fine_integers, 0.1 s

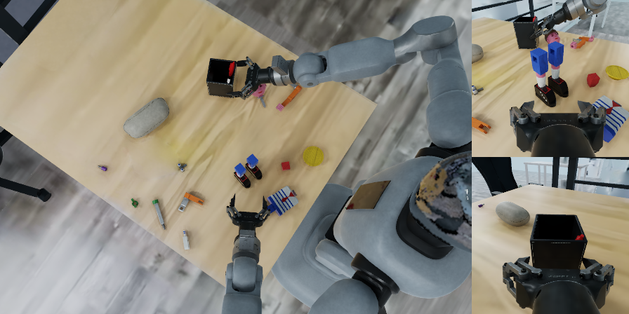R 611 -194 58, 78 38 -49, 44 -90 0, 101. L 327 97 69, 41 -70 -59, -86 -50 0, 88. Camera 251 250 1356, 14 -18 -97, -82 -57 -1
61147,-19369,5780,-24684,-5748,-14388,10116,32705,9712,6892,21291,-12259,10889,8794

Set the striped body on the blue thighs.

61152,-19372,5784,-24681,-5746,-14393,10094,32718,9711,6903,21280,-12279,10889,8940
